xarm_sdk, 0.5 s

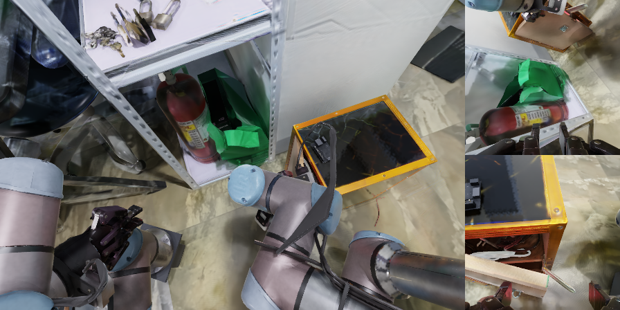R 253 -148 375, 22 -42 -88, -89 -46 0, 88. L 81 203 587, 70 -8 -71, -71 3 -71, 26. Camera 66 -81 1061, 37 22 -90, 26 -96 -13
right.set_servo_cartesian([253.0, -148.2, 374.5, 179.9, -28.2, -62.7])
right.set_gripper_position(850)
left.set_servo_cartesian([80.6, 203.0, 587.0, -135.1, -2.0, -94.3])
left.set_gripper_position(248)

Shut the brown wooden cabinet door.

right.set_servo_cartesian([260.3, -176.0, 374.6, 179.9, -28.2, -61.1])
left.set_servo_cartesian([80.6, 202.9, 586.9, -135.1, -2.0, -94.3])
left.set_gripper_position(245)
